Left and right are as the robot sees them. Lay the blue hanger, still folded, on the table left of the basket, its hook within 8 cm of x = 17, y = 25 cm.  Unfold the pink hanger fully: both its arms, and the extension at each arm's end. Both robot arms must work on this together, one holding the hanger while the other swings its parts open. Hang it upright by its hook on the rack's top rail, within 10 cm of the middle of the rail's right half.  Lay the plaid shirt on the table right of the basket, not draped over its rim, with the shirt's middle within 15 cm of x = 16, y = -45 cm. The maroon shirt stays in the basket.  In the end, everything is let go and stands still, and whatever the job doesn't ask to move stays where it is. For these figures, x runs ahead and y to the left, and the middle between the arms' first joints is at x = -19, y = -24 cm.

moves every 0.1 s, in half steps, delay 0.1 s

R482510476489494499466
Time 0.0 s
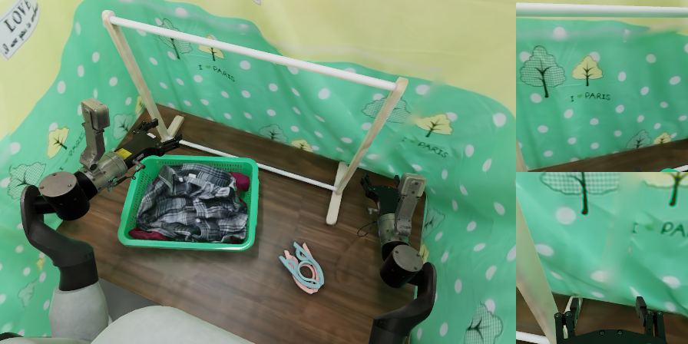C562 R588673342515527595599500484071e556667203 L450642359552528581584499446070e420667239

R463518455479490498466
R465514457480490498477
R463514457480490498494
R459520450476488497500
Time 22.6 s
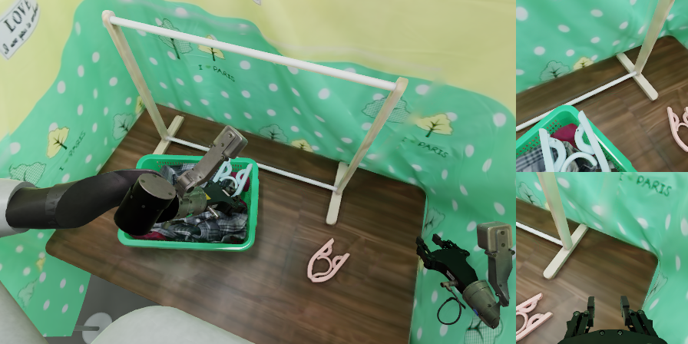C562 R600663297490557581599499513032e608597168 L491655320545579543570499428012e382596284

L443502527
L429502535498494501490
L455502523
L456500520
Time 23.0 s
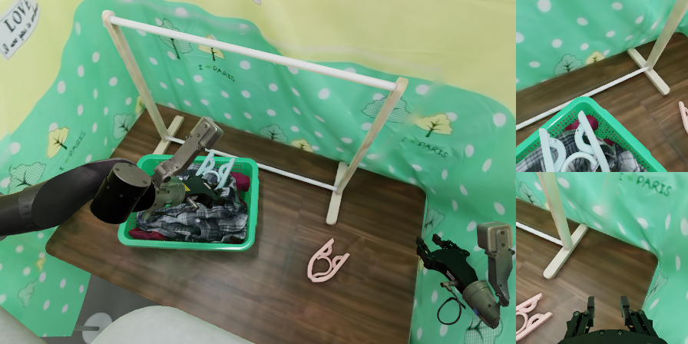C562 R600663297490557581599499513032e608597168 L480655325544579542571499429012e375596274

L442500523
L428500531500494500490
L454500521
L455500517
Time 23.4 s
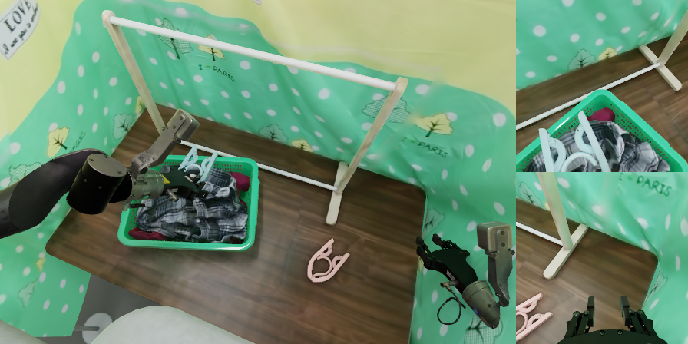C562 R600663297490557581599499513032e608597168 L469655329544579543571498430012e370596264

L440498517
L424500524500494500490
L453500517
L452500513
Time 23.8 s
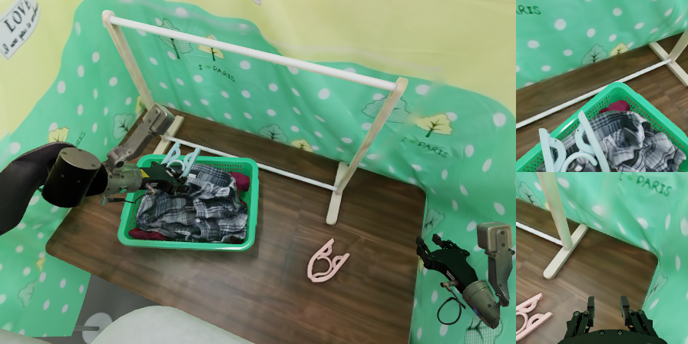C562 R600663297490557581599499513032e608597168 L458655332543579543572498431012e367597255

L439500513
L424500518500494500490
L451500511e495486472
L451502510e496482474
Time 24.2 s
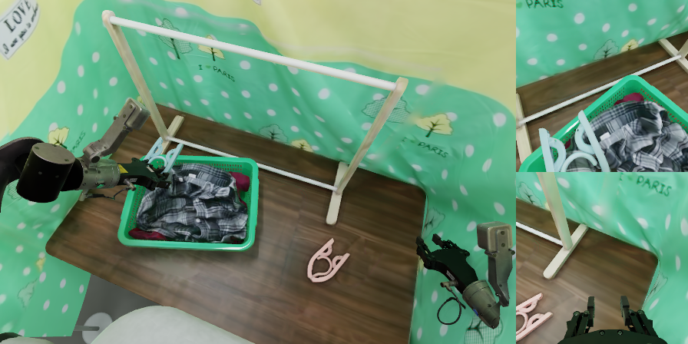C562 R600663297490557581599499513032e608597168 L448655334543579544573498431012e366597248

L437506508
L420506513498494501490
L449502510
L451504510
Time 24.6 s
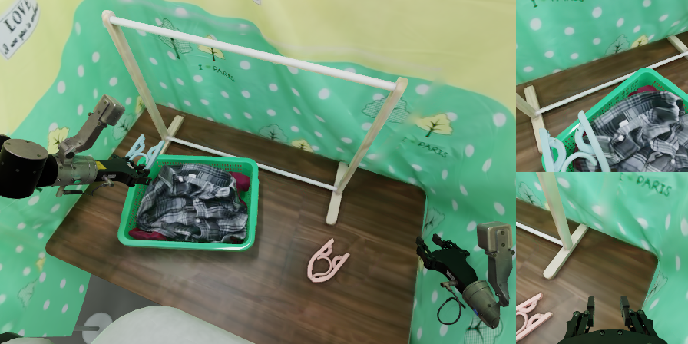C562 R600663297490557581599499513032e608597168 L435655337542579544574498433012e365594241

L438504509
L422504512499494503490
L450504508
L454508508
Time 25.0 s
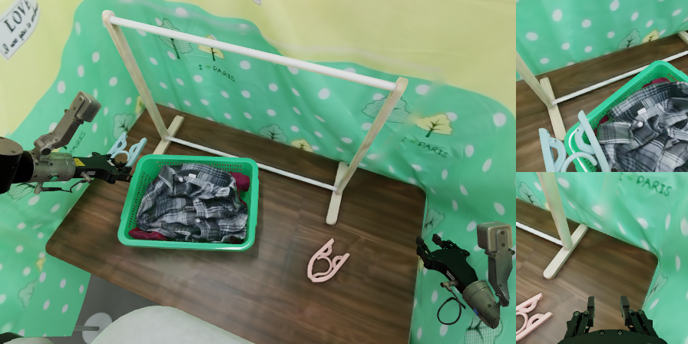C562 R600663297490557581599499513032e608597168 L424655339541579545575498434012e365593237

L440514509
L437514508498496501490
L442526504
L440538502497496499490
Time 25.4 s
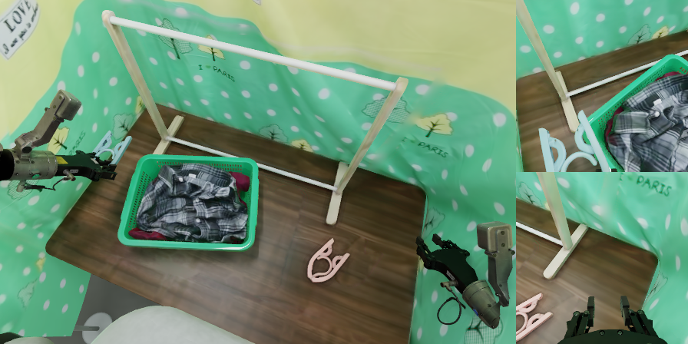C562 R600663297490557581599499513032e608597168 L413657341541579545576499435012e365592236

L451534499e502484499
L465546495e501484504
L468562493
L470564491
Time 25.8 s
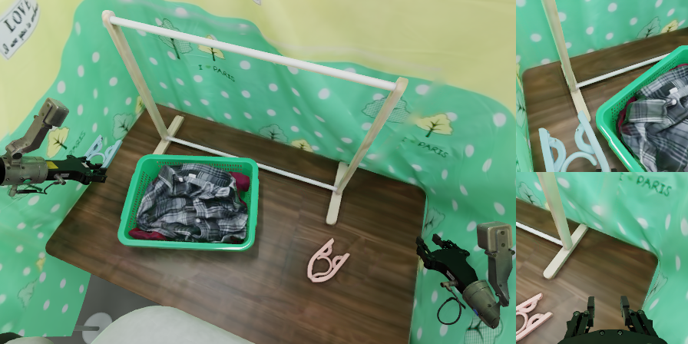C562 R600663297490557581599499513032e608597168 L405664341541579546577498436012e365590236

L482566489
L492574488
L495580485
L496552489
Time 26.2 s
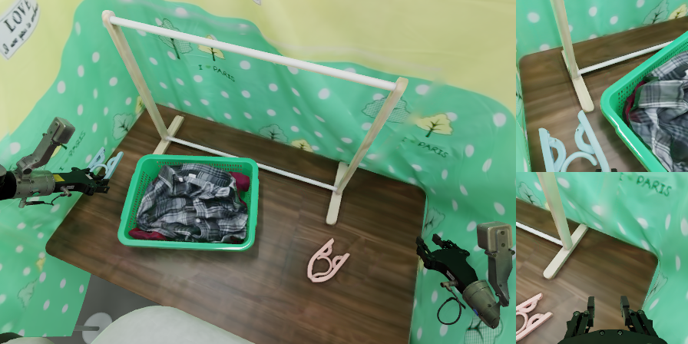C562 R600663297490557581599499513032e608597168 L402677340540579546577498436012e365590239

L496554489
L497566490
L497580484
L498552488
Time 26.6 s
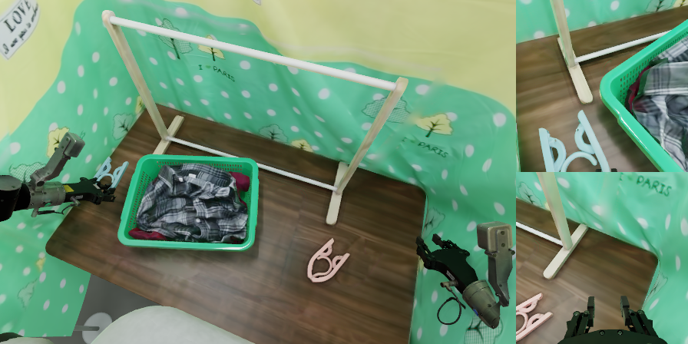C562 R600663297490557581599499513032e608597168 L401688339541579546577498436012e365591243

L497548490
L497550497
L499552492
L499542492
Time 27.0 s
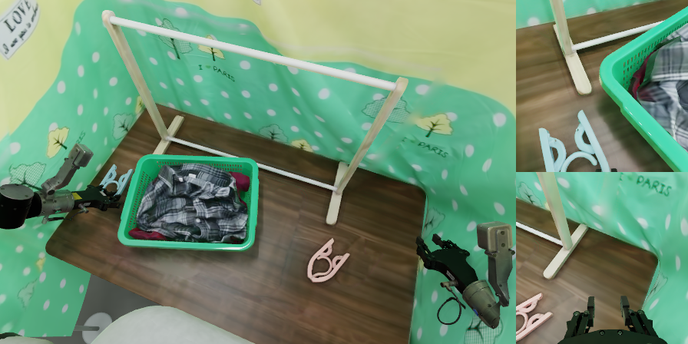C562 R600663297490557581599499513032e608597168 L401698339541579546577498436012e366593249

L498536494
L496528495
L498522494
L498520494
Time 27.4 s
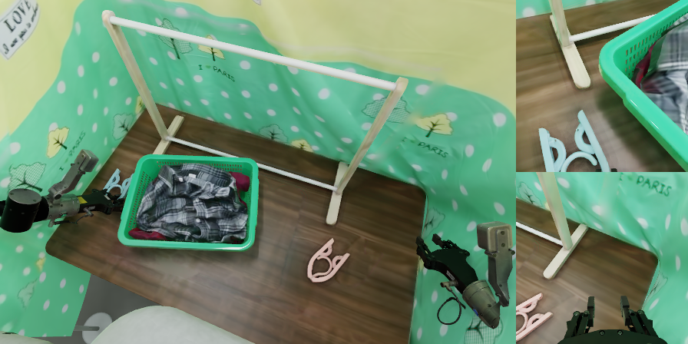C562 R600663297490557581599499513032e608597168 L401703338541579546577498436012e366594252

L498520494
L498520494
L499520496
L499518496
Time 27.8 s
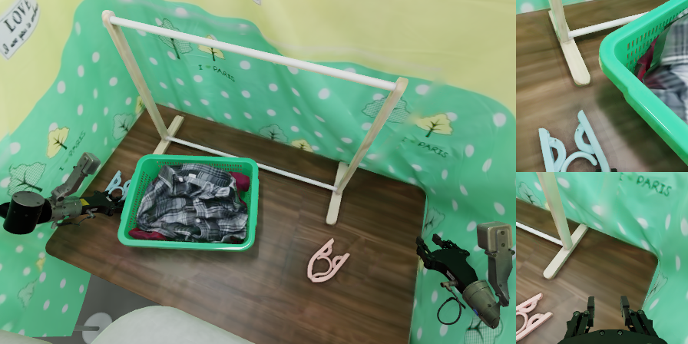C562 R600663297490557581599499513032e608597168 L401706338541579546577498436012e367595255

L498512494
L498508494
L499506496
L499506496
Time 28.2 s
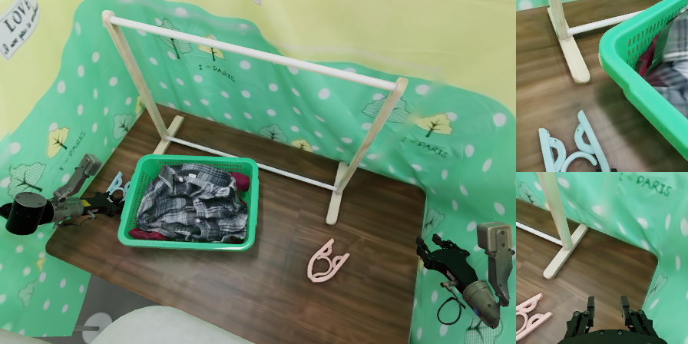C562 R600663297490557581599499513032e608597168 L401708338541579546577498436012e367596256

L496504495
L496504495
L499504496
hold
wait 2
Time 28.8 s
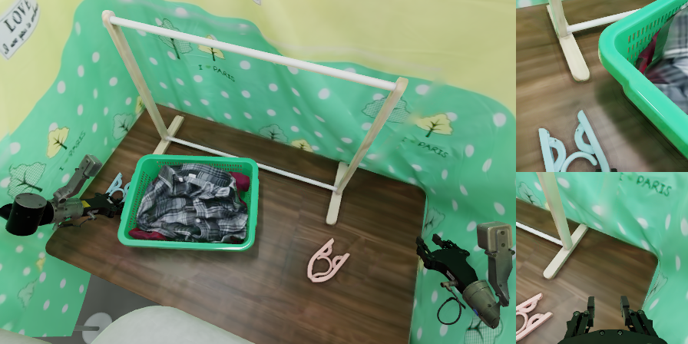C562 R600663297490557581599499513032e608597168 L401708338540580545577497436012e367596256

hold
L500500500500500500514
L500500500500500500512
L500500500500500500509
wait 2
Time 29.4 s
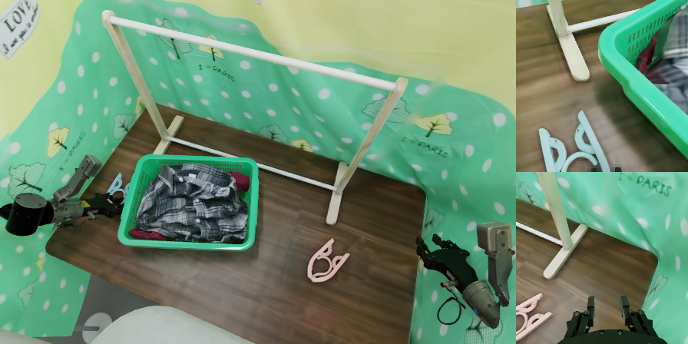C562 R600663297490557581599499513032e608597168 L401708338540580545577497436022e367595255

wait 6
L500460500
L500422500
L507392515
L514386519
L520382523
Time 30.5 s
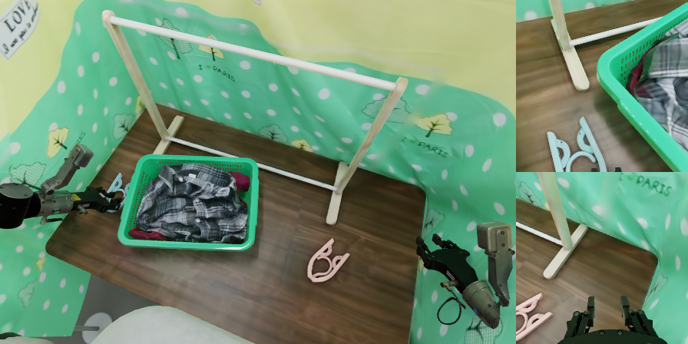C562 R600663297490557581599499513032e608597168 L401694337540581544577496436022e366592246

L520382523
L528386521
L533392519e502484480
L551408515e501488491
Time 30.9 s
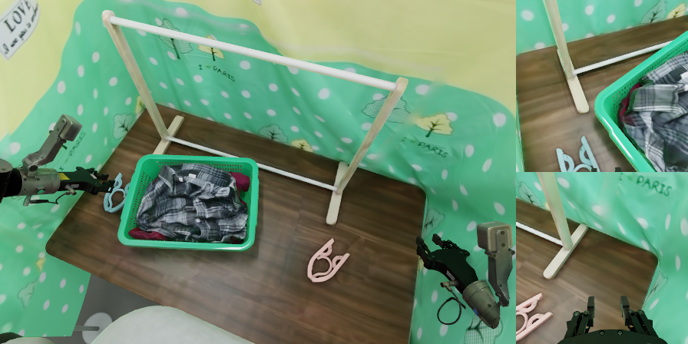C562 R600663297490557581599499513032e608597168 L406671341540580544577497436022e365590239

L559428506
L568448501503500501500
L571458505
L557474501
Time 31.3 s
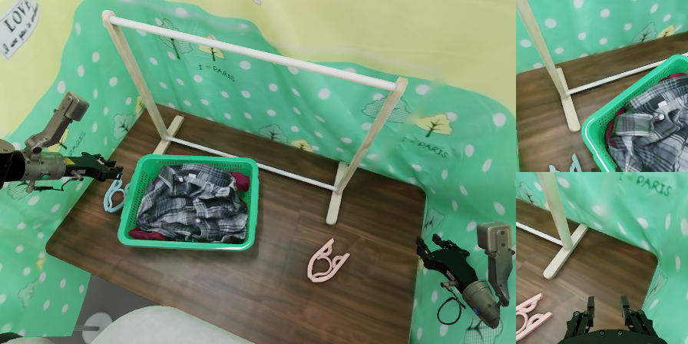C562 R600663297490557581599499513032e608597168 L418659342539580545578497437022e365590239

L557482501504500499500
L566488498
L573490493
L572492494501500502500
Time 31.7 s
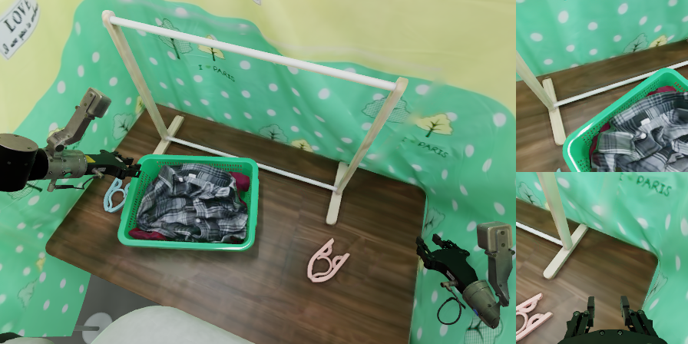C562 R600663297490557581599499513032e608597168 L430656341539579547579498438022e365592243

L573494493
L578494494
L551494496
L551494494
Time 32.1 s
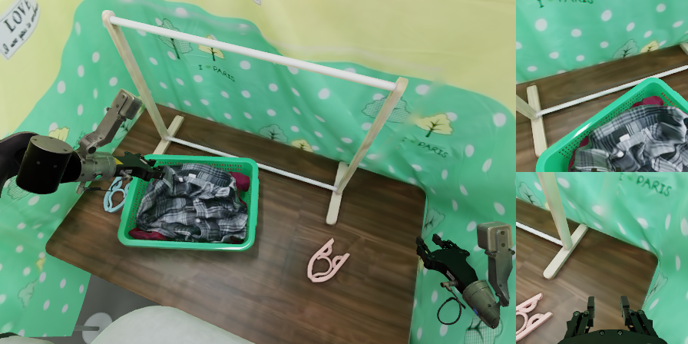C562 R600663297490557581599499513032e608597168 L444656340538580547579498439022e366594251

L561494495502498499500
L577494492
L551494496
L550494492
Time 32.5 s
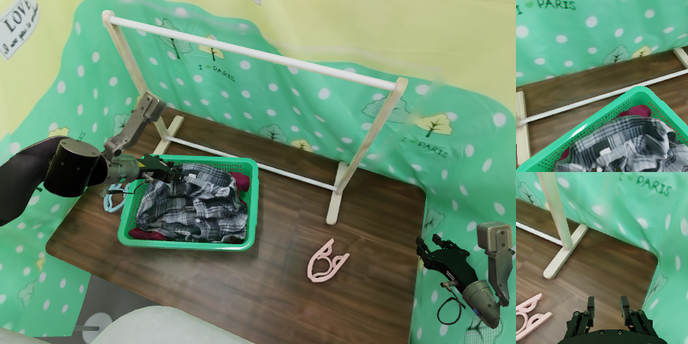C562 R600663297490557581599499513032e608597168 L455656339537580547580498440022e368596259

L561494489504500501500
L576494482
L574494476502502499500
L573494472
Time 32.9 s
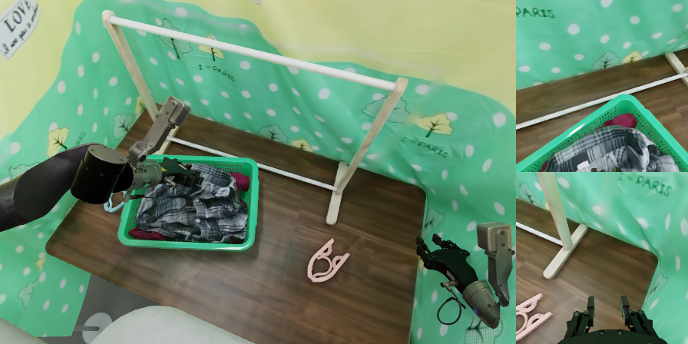C562 R600663297490557581599499513032e608597168 L467656336537579548580499441022e372598269

L571494471502500499500
L569496467e539534555
L567498462e542538554
L568500455
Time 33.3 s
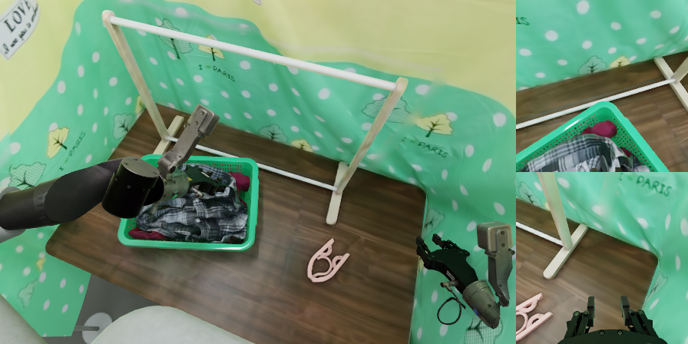C562 R600663297490557581599499513032e608597168 L480655331536579550581500442022e379602280

L541498472
L541498470500500500500
L546500460
L563500446
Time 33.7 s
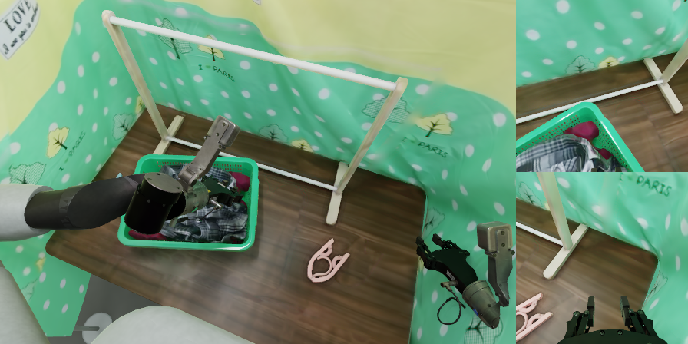C562 R600663297490557581599499513032e608597168 L489656324535579550582500443022e387607288

L540498466
L538504467
L546510460e560488544
L557512450501500497500e575446556
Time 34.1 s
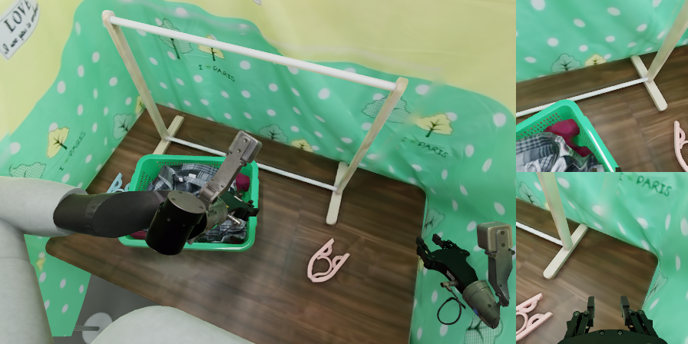C562 R600663297490557581599499513032e608597168 L499657316535580549582499443022e397610296

L551516456
L550520461
L547524464e592440538
L546530466503500501500e596448530
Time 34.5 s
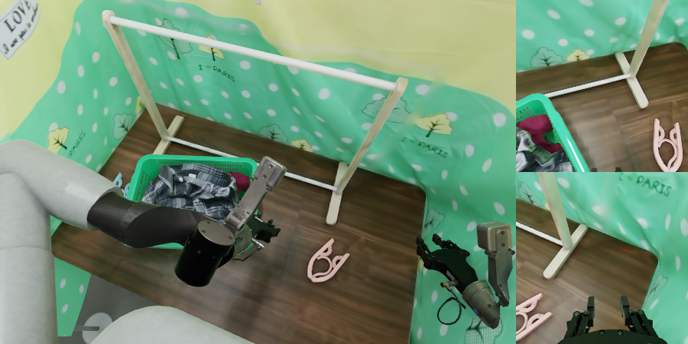C562 R600663297490557581599499513032e608597168 L510661307535579549582498443022e413602305

L545536471
L543538469
L540544468e589492509
L541550470503500501500e592492504
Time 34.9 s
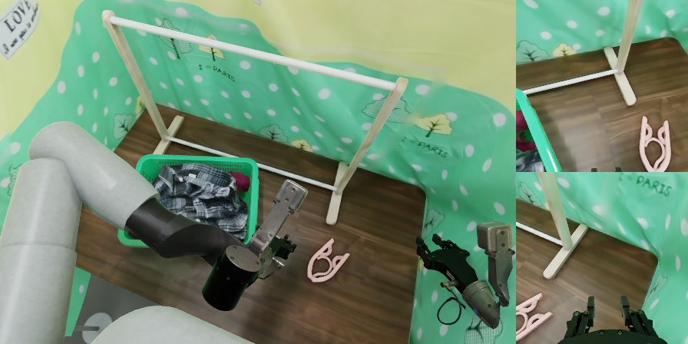C562 R600663297490557581599499513032e608597168 L519669300535579550583499444022e431598310

L540550475
L526530483
L524534482e554496493
L533546479e570500490
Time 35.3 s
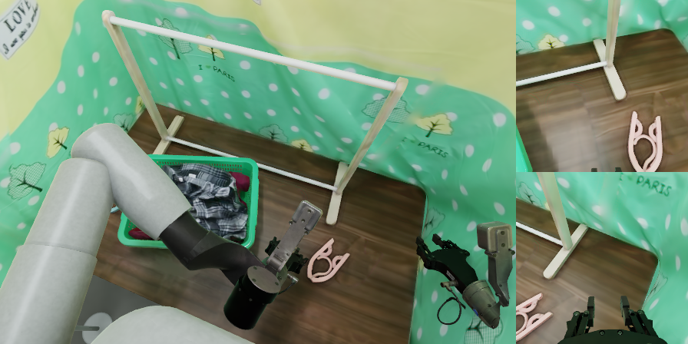C562 R600663297490557581599499513032e608597168 L525678295534579551583500444022e445599309

L537548478
L526534483
L520530485500498500500
L523528486e538510488
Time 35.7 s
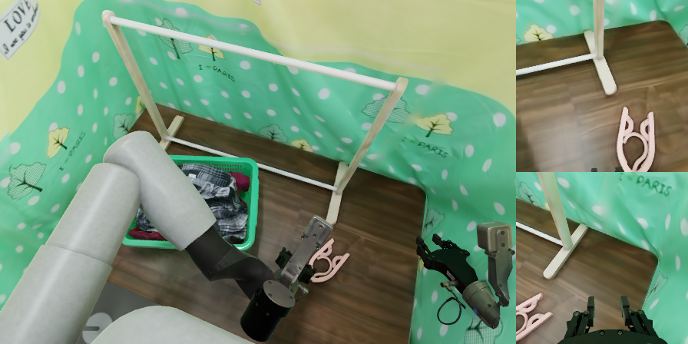C562 R600663297490557581599499513032e608597168 L531686291534579551583500445022e456601307

L520526485e536508488
L516520491
L512518492
L510514493
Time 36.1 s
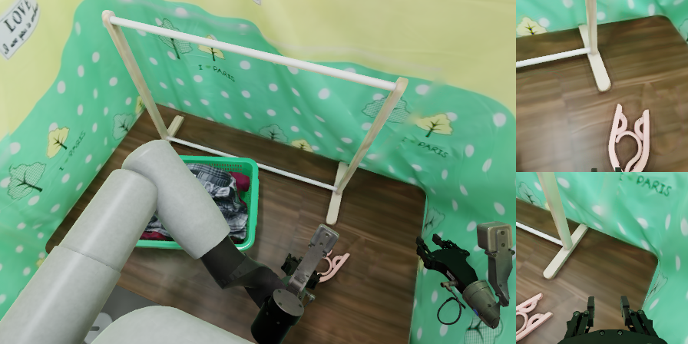C562 R600663297490557581599499513032e608597168 L535691289533579552584500445022e462604305

L510510493
L511510494
L509510495
L509510495
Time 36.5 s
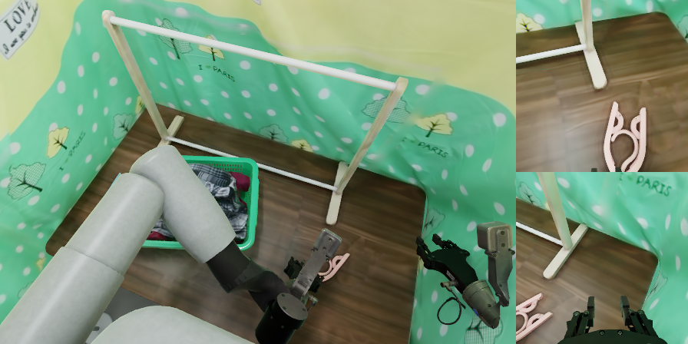C562 R600663297490557581599499513032e608597168 L536693288533579552584500445022e464606304

L507506496
L506502498
hold
hold
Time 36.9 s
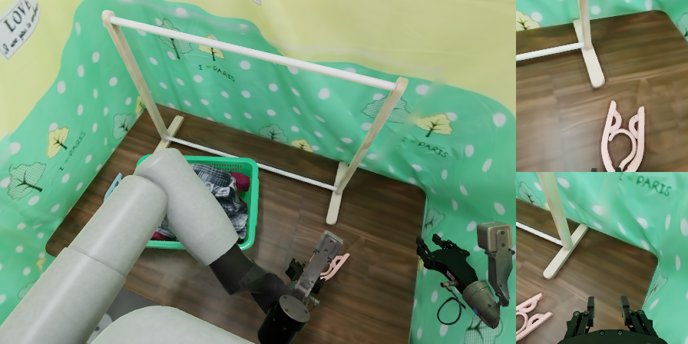C562 R600663297490557581599499513032e608597168 L537695287533579552584500445022e465607304

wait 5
L509522514
L515540527
L512542530
L507522517
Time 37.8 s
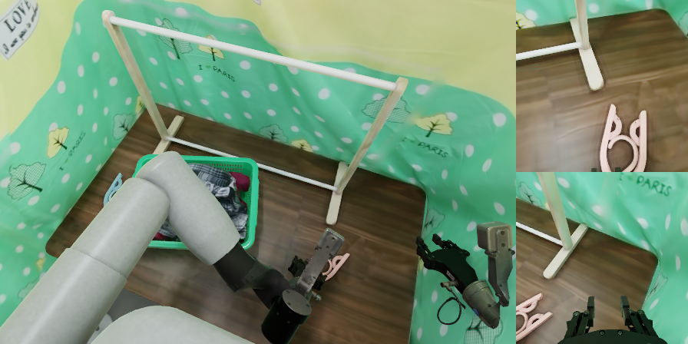C562 R600663297490557581599499513032e608597168 L540700290534579551583500445022e465609303

L506518513e491524499
L506522513e491528497
L504524513
L506516511
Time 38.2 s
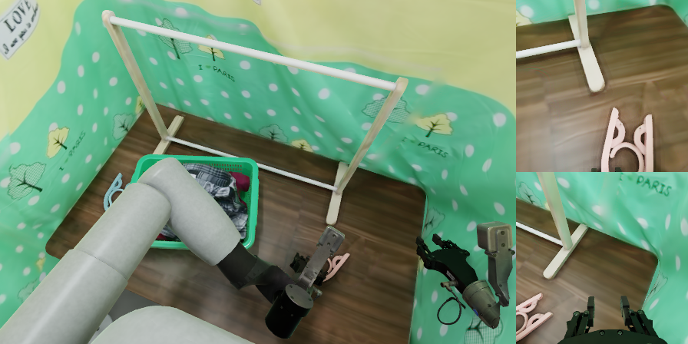C562 R600663297490557581599499513032e608597168 L541703293534579552583500445022e464613303

L503514510
L502512506
L502512506
L502512506e493518498
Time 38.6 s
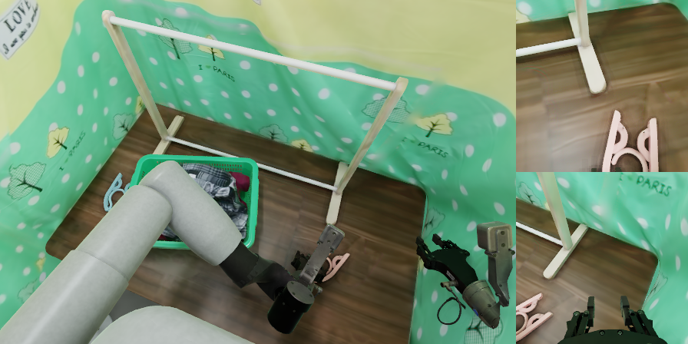C562 R600663297490557581599499513032e608597168 L542707295534579552584500445022e464615302

L502514506e492520496
L499510504
hold
hold
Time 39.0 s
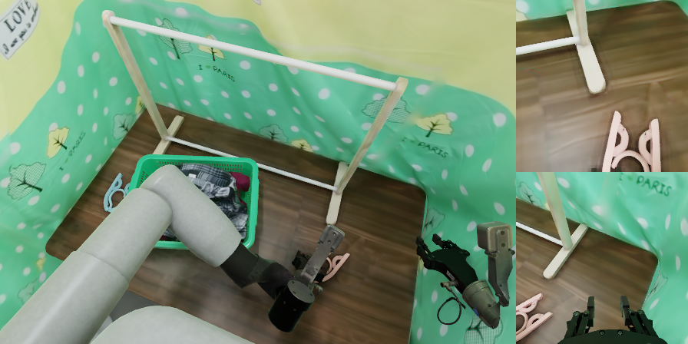C562 R600663297490557581599499513032e608597168 L543709296534579552583500445022e464617302

hold
hold
L498502501500500500478
L498504501500500500478
L500504500500500500489
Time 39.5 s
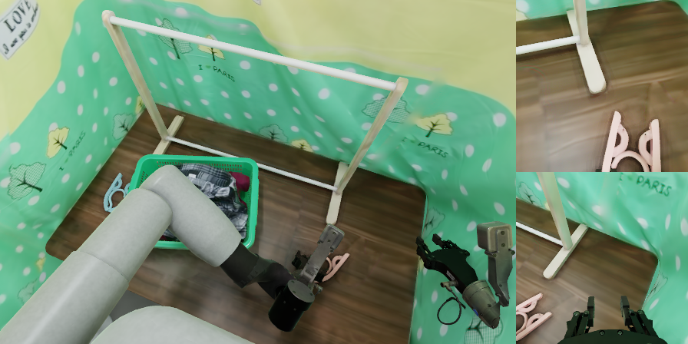C562 R600663297490557581599499513032e608597168 L543709296534579552583500445011e464618302

L500502500500500500491
L498502501501500502491
L498502501501500502491
R480518502485504500467 L503476503
R460536507471510501467 L508450506
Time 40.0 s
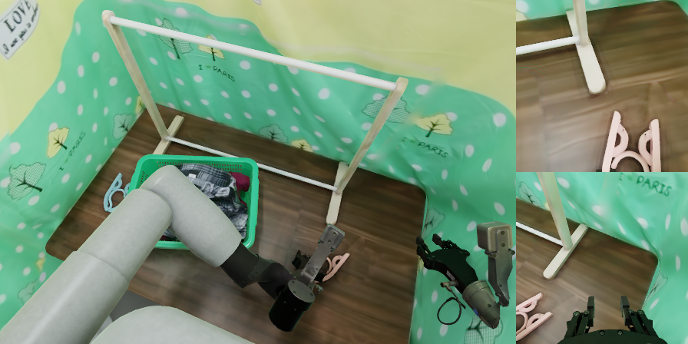C562 R600664296491560580599500512026e609597169 L543708296533579552583501445010e463617302

R444532514471508501480 L523444512496508495491
R446530515473508500500 L528454516493516492491
R450528514475508500500 L529468524489522491491
R452528513475506500500 L535474524486528490491e445492518
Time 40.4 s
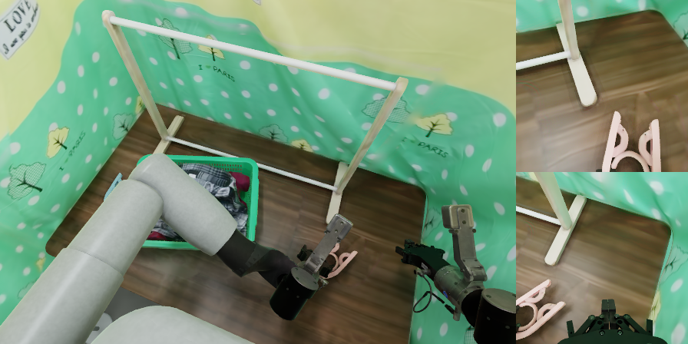C562 R592672298497576565600503502000e614596182 L547700297540580544578496438010e460612305

R453530511474506498500 L530478528488526489491e448500515
R456530514474506498500 L529484524488522489491
R456530514475506500500 L516490518496512495491
R462528512477506499500 L507490515
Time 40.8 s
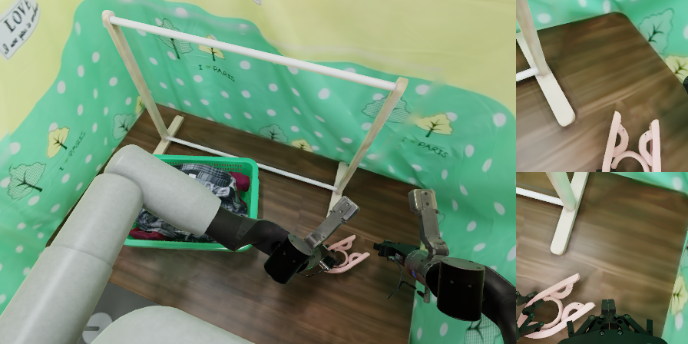C562 R583679299500587549600503494000e617594200 L553698300552581528565485425010e451610307

R467524508480506498500 L503492503
R482512508491502499500 L503494501
R485510507494502500500e497510528 L503494501
R487514504489504499500 L503494501e494510500
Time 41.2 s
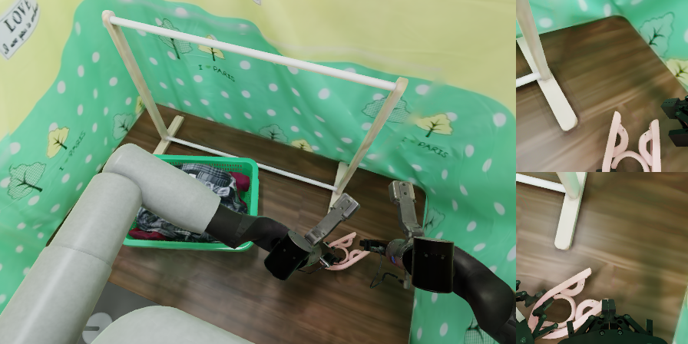C562 R577683300503592538600501490000e617594213 L553697301552581529564485425010e451610307

R482514504489502499500 L503496501e493512498
R487510504492502501500
R489508504494502500500
R489508504494502500500
